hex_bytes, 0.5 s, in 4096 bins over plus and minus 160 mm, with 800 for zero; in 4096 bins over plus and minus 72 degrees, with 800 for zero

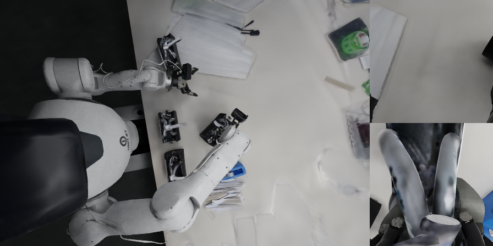R 217 831 -21, 10 99 13, 80 0 -60, 28. L 75 815 233, 97 26 -1, 0 -3 -100, 120. Camera 1036, 1 100 3, 100 -1 0

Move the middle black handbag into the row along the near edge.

8137FD7858008017FDFFF800800800800800800000
